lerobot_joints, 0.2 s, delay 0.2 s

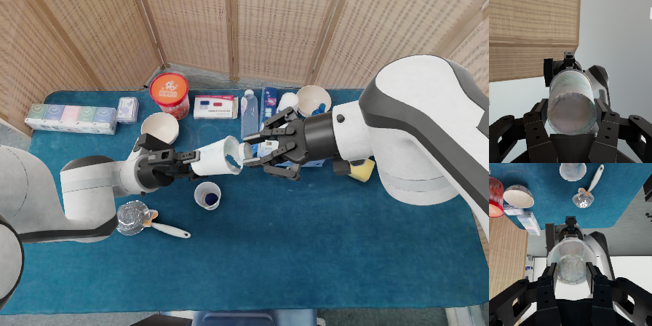R joints 36 -8 -26 -130 63 111 18, 463 24 371, -9 86 -50, -99 -10 0, 35. L joints 23 26 -4 -136 -88 59 24, 450 124 315, 9 -86 51, -6 50 86, 55. Camera 249 16 858, 36 4 -93, 13 -99 1
{"right_j1.pos": 36.4, "right_j2.pos": -7.8, "right_j3.pos": -25.7, "right_j4.pos": -130.0, "right_j5.pos": 63.3, "right_j6.pos": 111.0, "right_j7.pos": 18.0, "right_grip.pos": 42, "left_j1.pos": 22.8, "left_j2.pos": 26.1, "left_j3.pos": -4.2, "left_j4.pos": -135.8, "left_j5.pos": -88.1, "left_j6.pos": 59.1, "left_j7.pos": 23.9, "left_grip.pos": 64}

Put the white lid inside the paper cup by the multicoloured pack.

{"right_j1.pos": 37.1, "right_j2.pos": -6.0, "right_j3.pos": -23.7, "right_j4.pos": -130.4, "right_j5.pos": 65.8, "right_j6.pos": 113.1, "right_j7.pos": 17.1, "right_grip.pos": 0, "left_j1.pos": 22.8, "left_j2.pos": 25.9, "left_j3.pos": -4.2, "left_j4.pos": -135.9, "left_j5.pos": -88.0, "left_j6.pos": 59.3, "left_j7.pos": 24.0, "left_grip.pos": 65}
